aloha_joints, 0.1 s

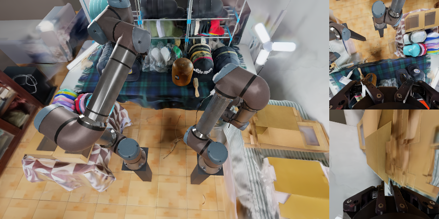R joints 51 -62 139 -220 -118 -57, 422 -579 74, 26 -80 -54, 5 57 -82, 20. L joints 62 -106 75 -69 -85 -15, 398 212 509, 19 -1 -98, 21 98 3, 88. Camera -280 6 1073, 53 5 -85, 5 -100 -3
[1.079, -1.843, 1.317, -1.209, -1.488, -0.259, 1.00, 0.886, -1.079, 2.430, -3.835, -2.052, -0.991, 0.23]

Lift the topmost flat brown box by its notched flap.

[1.073, -1.831, 1.298, -1.195, -1.489, -0.258, 1.00, 0.882, -1.071, 2.426, -3.842, -2.048, -0.993, 0.22]
